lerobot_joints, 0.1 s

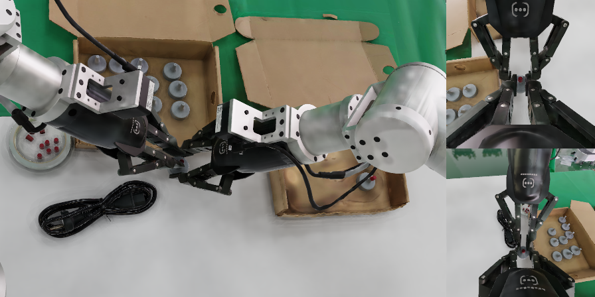R joints 54 23 -156 79 61 -54 52, 357 42 81, 10 49 -87, 98 -19 1, 31. L joints -61 -27 137 -38 -97 80 22, 360 61 119, -14 -70 -70, -98 19 0, 12. Camera 141 210 865, 28 -28 -92, -11 -96 26
{"right_j1.pos": 54.2, "right_j2.pos": 23.5, "right_j3.pos": -156.2, "right_j4.pos": 79.3, "right_j5.pos": 61.2, "right_j6.pos": -54.2, "right_j7.pos": 52.0, "right_grip.pos": 26, "left_j1.pos": -60.7, "left_j2.pos": -26.8, "left_j3.pos": 136.5, "left_j4.pos": -37.6, "left_j5.pos": -96.6, "left_j6.pos": 80.4, "left_j7.pos": 21.5, "left_grip.pos": 10}

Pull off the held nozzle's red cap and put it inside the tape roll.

{"right_j1.pos": 54.2, "right_j2.pos": 23.5, "right_j3.pos": -156.2, "right_j4.pos": 79.3, "right_j5.pos": 61.2, "right_j6.pos": -54.2, "right_j7.pos": 51.9, "right_grip.pos": 0, "left_j1.pos": -60.2, "left_j2.pos": -25.2, "left_j3.pos": 136.8, "left_j4.pos": -36.2, "left_j5.pos": -96.3, "left_j6.pos": 78.9, "left_j7.pos": 22.2, "left_grip.pos": 9}
